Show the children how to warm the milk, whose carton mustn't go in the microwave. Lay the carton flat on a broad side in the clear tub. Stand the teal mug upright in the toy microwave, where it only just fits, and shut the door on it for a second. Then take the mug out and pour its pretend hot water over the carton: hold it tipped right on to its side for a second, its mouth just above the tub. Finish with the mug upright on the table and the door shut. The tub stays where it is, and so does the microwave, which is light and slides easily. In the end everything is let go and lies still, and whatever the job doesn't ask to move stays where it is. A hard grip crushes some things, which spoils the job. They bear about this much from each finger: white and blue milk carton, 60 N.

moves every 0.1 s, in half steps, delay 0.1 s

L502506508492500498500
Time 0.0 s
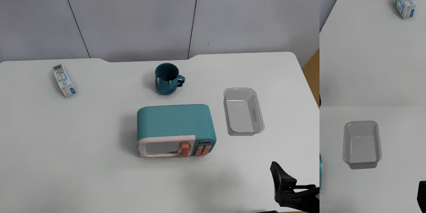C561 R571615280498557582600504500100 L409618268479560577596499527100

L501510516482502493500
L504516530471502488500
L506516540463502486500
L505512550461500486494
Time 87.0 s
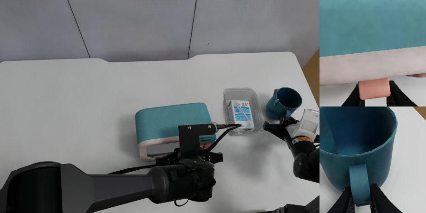C561 R602664331519553582597504475014 L521659302502587550600494506019

R510500503
R508500502
R508500502
R508500502
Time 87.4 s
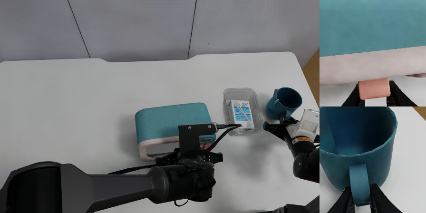C561 R602664331520553582597504474014 L521659302502587550600494506019

R506500502
R504500502
hold
hold
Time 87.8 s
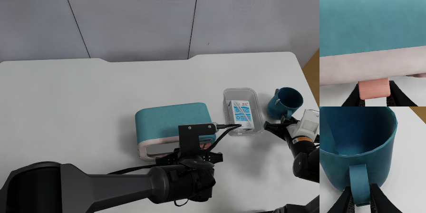C561 R602664331520553582596504474014 L521659302502587550600494506019

hold
R500500500500500500523 L500500500500500500519
R500498500500500500523 L500500500500500500519
R500500500500500500517 L502498500500500500510
L506496498
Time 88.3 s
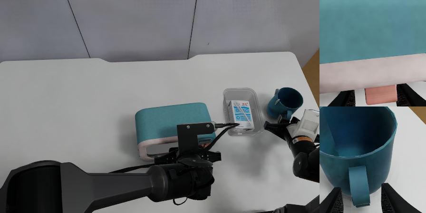C561 R603664331521553582596504474035 L520660302501587550600495507037

L506496498
L506496498
L508496498
L506498498
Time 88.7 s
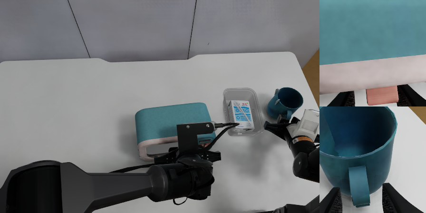C561 R603664331521553582596504474035 L520659303501587550600495507037

L504498496
R499494490 L503498484498504500500
R495488482 L504496470498506500500
R492478468 L494492458500514500500
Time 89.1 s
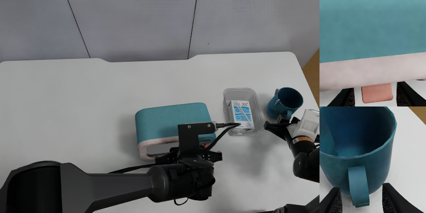C561 R603664331521552583596503473035 L521659301502586550600495505037

R486472455 L485488451500520500500
R483464451 L470484458500530498500
R480458453 L461480470500540496500
R480450457 L455478478500544496500
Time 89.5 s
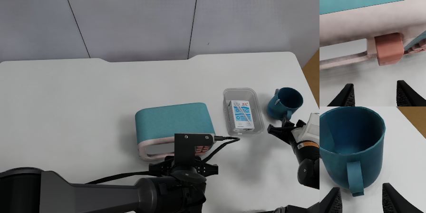C561 R602658326522551583596502473035 L516657294506587549600496495037

R484450461 L457480482500544498500
R486468469496498504500 L468486490500532498500
R487480473494500504500 L472488493500528498500
R487484477494500504500 L472490491500526498500
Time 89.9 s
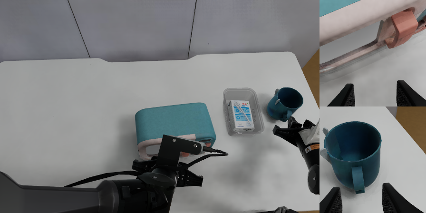C561 R601649321522551583596503473035 L509653291517587546596496472037

R489486477 L472490491500524498500
R491488480 L476492493500520498500
R493496486 L482492495500518496500
R495500490 L484494495500516496500
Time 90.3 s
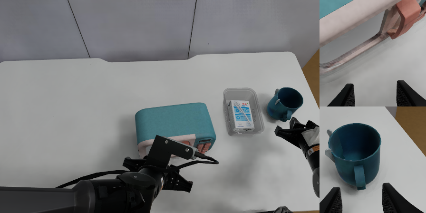C561 R600646319521552583596503473035 L504651289523587544592496461037

R496502492 L484494495500514498500
R496502494 L484496495500514498500
R496504494 L484496495500514498500
R496502494 L490498495498508498500
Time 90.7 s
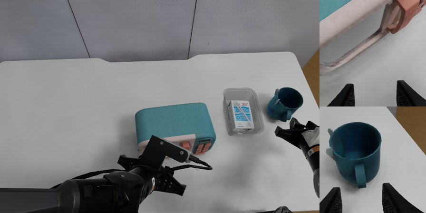C561 R600646319521552582596503473035 L502650288526587543588496453037

R496502496 L496500498
R498504496
R498504496
R498502498
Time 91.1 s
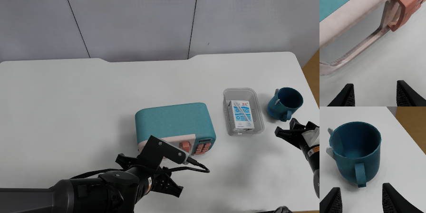C561 R600646318521553582596503473035 L501650288527587542587497451037

hold
hold
hold
hold
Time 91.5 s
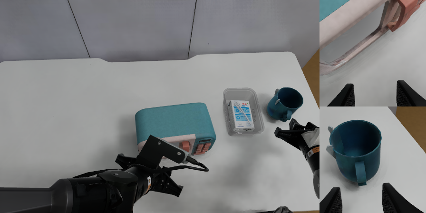C561 R599646318521553582596503473035 L501650288528587541588495452037

hold
hold
hold
hold
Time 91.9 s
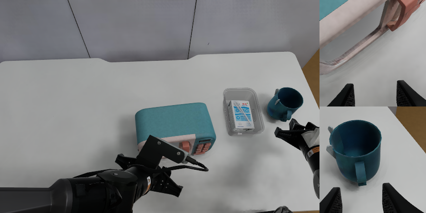C561 R599646318521553582596503473035 L501650288528587541588495452037

hold
hold
hold
hold
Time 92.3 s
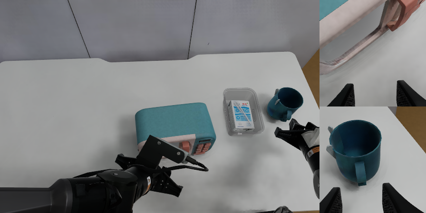C561 R599646318521553582596503473035 L501650288528587541588495452037

hold
hold
hold
hold
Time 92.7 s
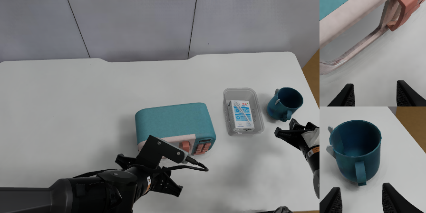C561 R599646318521553582596503473035 L501650288528587541588495452037

done
